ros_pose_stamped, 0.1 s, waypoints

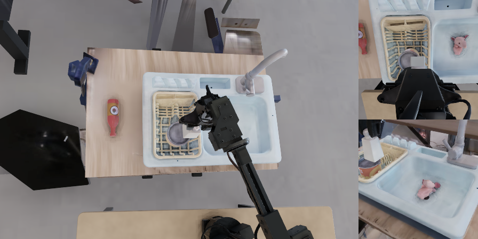R 274 104 160, 1 0 -100, 0 -100 0, 25. Camera 141 255 759, 23 -17 -96, -1 -98 18
pose: {position: {x: 0.2737, y: 0.1039, z: 0.1597}, orientation: {x: -1.000, y: -0.002, z: -0.005, w: 0.000}}
gripper: {position: 0.0251}

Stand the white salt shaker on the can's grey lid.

pose: {position: {x: 0.2700, y: 0.1259, z: 0.1597}, orientation: {x: -1.000, y: -0.007, z: -0.007, w: -0.003}}
gripper: {position: 0.0184}
